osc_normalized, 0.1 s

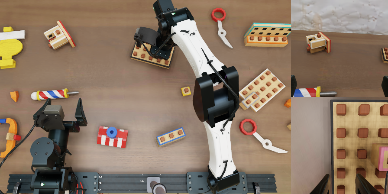R 457 -50 76, 9 24 -97, 96 -29 1, 31. L 243 243 158, 99 -2 -14, -2 -100 5, 96. Camera 32 -2 896, 29 -1 -96, 0 -100 1

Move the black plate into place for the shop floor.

[-0.002, 0.011, -0.028, 0.000, 0.000, 0.000, 0.36, 0.000, 0.000, 0.000, 0.000, 0.000, 0.000, -1.00]
